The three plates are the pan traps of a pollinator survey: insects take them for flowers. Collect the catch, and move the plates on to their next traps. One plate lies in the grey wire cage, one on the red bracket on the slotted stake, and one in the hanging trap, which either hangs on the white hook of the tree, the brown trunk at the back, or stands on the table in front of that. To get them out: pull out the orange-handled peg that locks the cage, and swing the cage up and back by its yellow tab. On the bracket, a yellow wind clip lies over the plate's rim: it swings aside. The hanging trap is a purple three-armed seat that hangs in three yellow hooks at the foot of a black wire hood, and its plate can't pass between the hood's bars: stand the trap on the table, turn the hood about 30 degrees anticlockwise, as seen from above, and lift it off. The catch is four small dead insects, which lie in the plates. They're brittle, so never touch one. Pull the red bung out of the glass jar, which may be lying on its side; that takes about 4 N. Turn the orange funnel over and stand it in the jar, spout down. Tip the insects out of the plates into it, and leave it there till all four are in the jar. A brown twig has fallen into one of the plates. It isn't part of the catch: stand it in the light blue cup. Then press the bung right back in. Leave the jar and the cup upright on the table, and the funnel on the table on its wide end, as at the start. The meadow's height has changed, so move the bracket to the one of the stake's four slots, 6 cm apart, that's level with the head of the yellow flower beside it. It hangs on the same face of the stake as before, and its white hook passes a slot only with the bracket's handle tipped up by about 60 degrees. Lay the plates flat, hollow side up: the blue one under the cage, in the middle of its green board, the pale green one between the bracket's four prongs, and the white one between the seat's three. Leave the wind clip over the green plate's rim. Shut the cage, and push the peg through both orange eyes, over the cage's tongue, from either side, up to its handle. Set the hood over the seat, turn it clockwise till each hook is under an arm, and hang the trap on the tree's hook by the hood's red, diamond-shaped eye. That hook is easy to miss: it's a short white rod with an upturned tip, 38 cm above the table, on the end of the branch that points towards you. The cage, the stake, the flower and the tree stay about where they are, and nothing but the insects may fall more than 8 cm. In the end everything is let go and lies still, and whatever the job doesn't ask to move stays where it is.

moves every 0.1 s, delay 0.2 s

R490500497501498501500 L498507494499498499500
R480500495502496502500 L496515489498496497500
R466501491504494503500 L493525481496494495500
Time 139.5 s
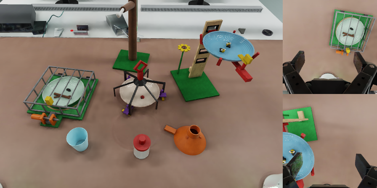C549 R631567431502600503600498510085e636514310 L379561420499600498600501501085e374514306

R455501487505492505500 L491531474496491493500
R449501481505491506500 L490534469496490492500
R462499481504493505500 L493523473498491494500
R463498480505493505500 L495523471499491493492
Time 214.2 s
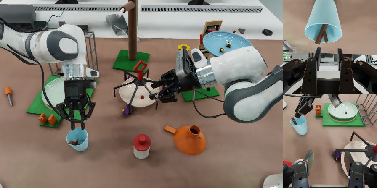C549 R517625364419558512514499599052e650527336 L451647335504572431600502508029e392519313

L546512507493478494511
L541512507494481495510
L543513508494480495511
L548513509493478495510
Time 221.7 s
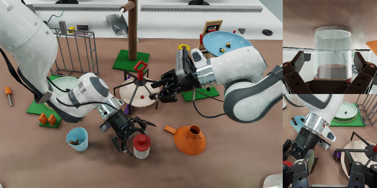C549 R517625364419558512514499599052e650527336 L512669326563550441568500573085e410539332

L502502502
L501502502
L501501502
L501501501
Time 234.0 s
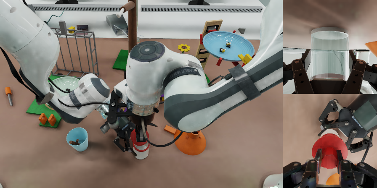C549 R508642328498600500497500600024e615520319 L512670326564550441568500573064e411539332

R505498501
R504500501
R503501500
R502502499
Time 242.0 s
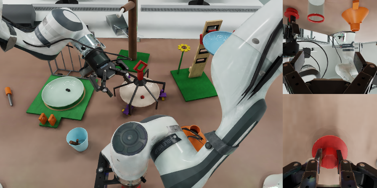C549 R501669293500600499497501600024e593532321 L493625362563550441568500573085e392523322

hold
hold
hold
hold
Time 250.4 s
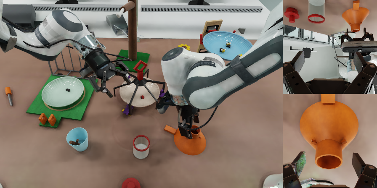C549 R563661343537591479548500587077e622520322 L493625362563550441568500573085e392523322

R500503499
R500501499
hold
hold
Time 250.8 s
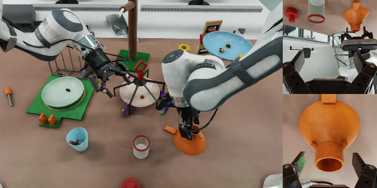C549 R564662342537591479549500587077e622520323 L493625362563550441568500573085e392523322

hold
R500500500500500500460
R500500500500499500460
R500500500500499500460
R500500500500500500460
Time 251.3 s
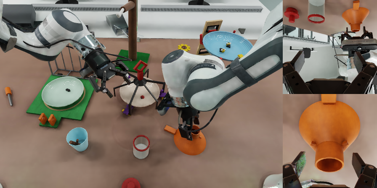C549 R564662342537591479549500587069e622520323 L493625362563550441568500573085e392523322

R500500500500500500460
R500500500500500500460
R500500500500500500460
hold
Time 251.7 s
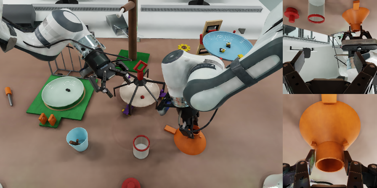C549 R564662342537591479548500588048e622520323 L493625362563550441568500573085e392523322

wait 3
R500491500 L493500503
R500482500 L487500506
R498467501501499503490 L474500513
R495453503502498506490 L462500517
R498452506503497505490 L461500513
R499459512506495508490 L455500513
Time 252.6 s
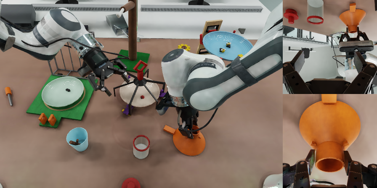C549 R562660341534591478549503587048e622519320 L490625365565550442567499574085e391523322

R498470512507493511490 L452501512499503502500
R499480510507494511490 L458501508499504503500
R496484513509493515490 L462500506500504503500
R492484515509493518490 L467499504500504503500
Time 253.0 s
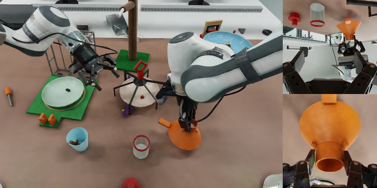C549 R557650342526594479546507588048e621514304 L481625371566549443566498575085e388523323

R486482516509492522490 L476499500500504503500
R483479516510491523490 L482498497500504503500
R481478515510491524490 L487498495500504503500
R480478514509491524490 L488498494500504503500
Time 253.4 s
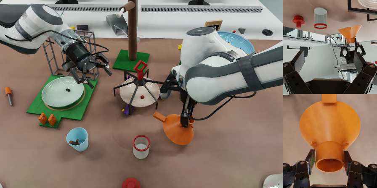C549 R553646346507599487539510592048e619513286 L473626374567548443565499576085e386523324

R480478513509491524490 L488498494500504503500
R479479512509491524490 L488498494500504503500
R478479512509491525490 L488498494500504503500
R478478511508491525490 L488498494500504503500
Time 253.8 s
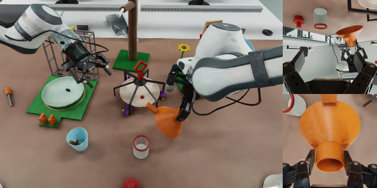C549 R546642350484598493529511595048e622513278 L473626374567548443565499576085e386523324

R478477511508491525490 L490497496500503502500
R476477511508491525490 L494497498
R475478511508491525490 L497497498
R473479511508491525490 L499498498
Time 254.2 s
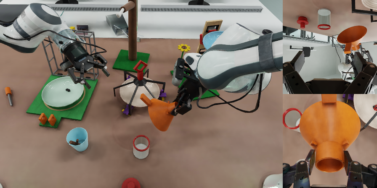C549 R539637354460592497518511598048e625512279 L471626373565549441567500574085e386523324

R473481512507491525490 L499498498
R473482513507492523490 L499498498
R475484511505494519490 L499498498
R474483509504494518490 L499499498
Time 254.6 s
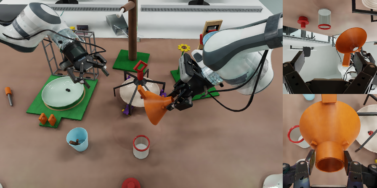C549 R534633357440580499508507599048e627512281 L470626373565549441567500574085e385523324

R474481508504495517490 L500499498
R475481508504495516490
R476481508503496515490
R478482508503496514490
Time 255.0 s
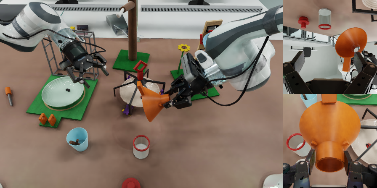C549 R530632358430571499502504600048e627512285 L470625373564549441568500573085e385523324

R479482509503496514490
R479482510504497514490
R481482510503497513490
R483483510503498510490
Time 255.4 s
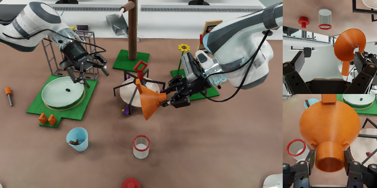C549 R527630359424565497498503600048e627512287 L470625373564549441568499573085e386523324

R486484509502499508490
R487484509502500508490
R488485508502500507490
R488485508502500507490
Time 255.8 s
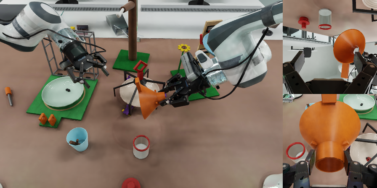C549 R526630359422562496496502600048e626512289 L470625373564549441568499573085e386523324

R488485508503500507490
R488485508503500507490
R488485508502500507490
R489486508502500507490
R489486508502500507490
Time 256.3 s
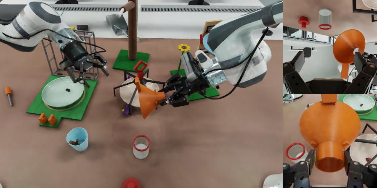C549 R526630359422562496496502600048e626512289 L470625373564549441568500573085e386523324

R489486508502500507490
R489485508502500507490
R488485508502500507490
R491488507502500506490
R492490507502500505490
R493491506502500505490
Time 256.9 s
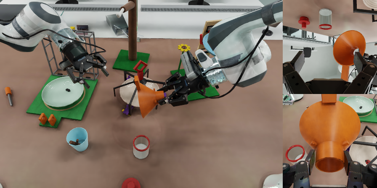C549 R525628359421561496496502600048e626512289 L470625373564549441568500573085e386523323

R493491506502500504490
R493491506502500504490
R493491506502500504490
R494491506502500504490
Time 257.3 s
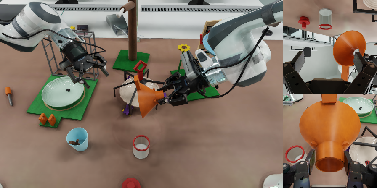C549 R524628360420560496496501600048e626512289 L470625373564549441568500573085e386523323

R494491506502500504490
R494491506501500504490
R494491506501500504490
R494491506501500504490
R494491506501500504490
R494491506501500504490
R494492506502500504490
R496495504501500503490
R498498501
hold
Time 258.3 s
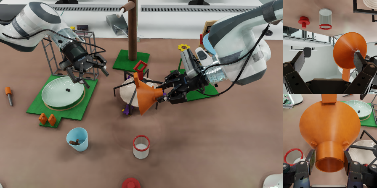C549 R523626361419558497496501600048e626512290 L470625373564549441568500573085e386523323

hold
hold
L503495499500497501500
L506489497500493501500
L512478492500486502500
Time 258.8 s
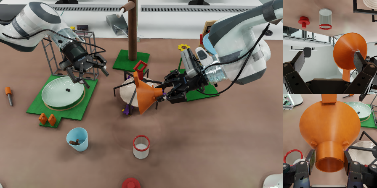C549 R523626361418557497496501600048e626512290 L470625373564550441568500574085e386522323

L518466487500479502500
L521458482500474502493
L521454479500472502493
L519454477500471502491
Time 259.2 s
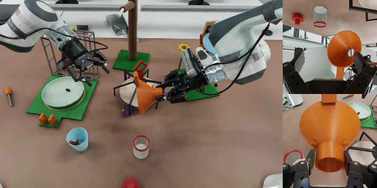C549 R523626361418557497496500600048e626512290 L473620373569551449558502582085e385519315

L518455478500471503500
L518456479500470503495
L518456480500471502500
L521460480500472502495
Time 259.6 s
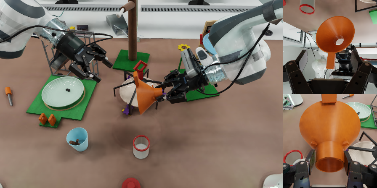C549 R523626361418557497496500600048e626512290 L480607368579555471533504594076e381512294

L523464481500473501500
L530484486499481500500
L535501490499488499500
L529509496498494499500
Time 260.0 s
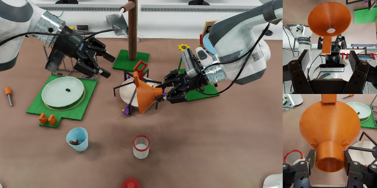C549 R523626361418557497496500600048e626512290 L487596363581558494505503600071e378511274

L529515501497497498500
L530516504497498498500
L531514505497499497500
L533511506498501497500
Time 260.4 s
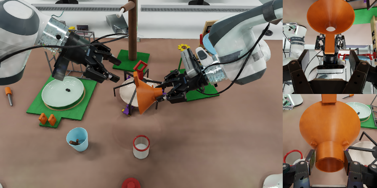C549 R523626361418557497496500600048e626512290 L492598360581559501497502600071e378511271

L532509506499501496500
L530507507499501496500
L527505506499501496500
L526504505499501497500
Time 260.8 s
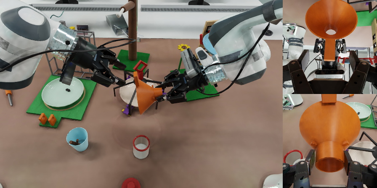C549 R523626361418557497496500600048e626512290 L497602360580560501496503600071e381511275

L525503505500501496500
L525503505500501496500
L525504504500501496500
L523503504500501497500
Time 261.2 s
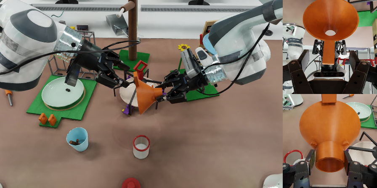C549 R523626361418557497496500600048e626512290 L499604360580560501496504600071e382511279

L521502504499501497500
L519500505499501496500
L517499505499501496500
L517499505500501496500
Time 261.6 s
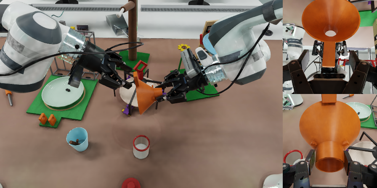C549 R523626361418557497496500600048e626512290 L501605360580560501496504600071e383511281

L516499504500501496500
L516499504500501496500
L516499504499501497500
L516499504499501497500
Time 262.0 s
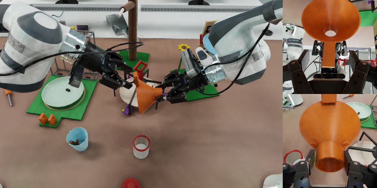C549 R523626361418557497496500600048e626512290 L501605360580560501496503600071e383511281

L516499504499501497500
L516499504499501497500
L516499504499501497500
L516499504499501497500
L514500504499501497500
L510501504
L506501503
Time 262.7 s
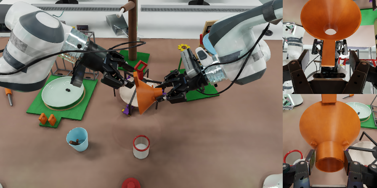C549 R523626361418557497496500600048e626512290 L503605361581559500497504600071e384511282

L502500502
L500498501
L499498501
L499498501
